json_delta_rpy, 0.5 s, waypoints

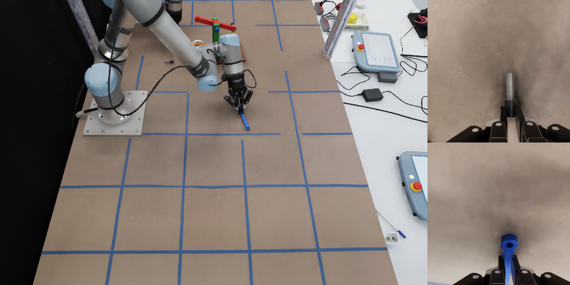R 552 -375 16, 17 -55 -82, 95 30 0, 11. L 225 113 16, -12 -6 -99, -40 91 0, 13. Camera 426 -1138 1018, 0 51 -86, 100 -1 0

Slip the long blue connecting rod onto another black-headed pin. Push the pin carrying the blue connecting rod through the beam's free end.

{"right": {"position": {"x": -31.5, "y": 42.7, "z": 134.8}, "rotation": {"roll": 11.7, "pitch": 1.8, "yaw": -0.5}, "grip": 0.00}, "left": {"position": {"x": 25.6, "y": -18.4, "z": 117.8}, "rotation": {"roll": -1.3, "pitch": 0.0, "yaw": 26.3}, "grip": 0.00}}
